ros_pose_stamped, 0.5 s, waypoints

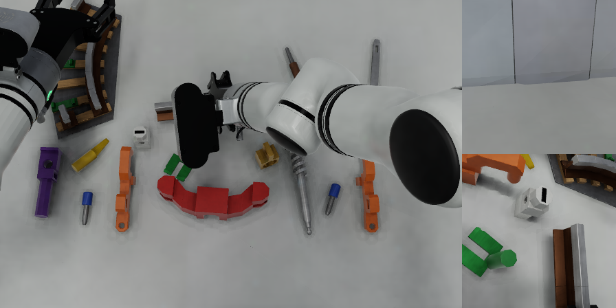R 475 42 56, 45 31 -83, 86 11 51, 13. L 549 208 208, 92 -20 -34, -21 -98 0, 63. Camera 110 14 790, 35 0 -93, 0 -100 0
right_pose: {position: {x: 0.4754, y: 0.0417, z: 0.0561}, orientation: {x: 0.609, y: 0.740, z: 0.276, w: 0.080}}
right_gripper: {position: 0.0128}
left_pose: {position: {x: 0.5488, y: 0.2082, z: 0.2077}, orientation: {x: 0.815, y: -0.087, z: 0.570, w: 0.060}}
left_gripper: {position: 0.0632}

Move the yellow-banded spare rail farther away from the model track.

right_pose: {position: {x: 0.4708, y: 0.0301, z: 0.1114}, orientation: {x: 0.674, y: 0.665, z: 0.317, w: 0.058}}
right_gripper: {position: 0.0000}
left_pose: {position: {x: 0.5488, y: 0.2082, z: 0.2078}, orientation: {x: 0.815, y: -0.087, z: 0.570, w: 0.060}}
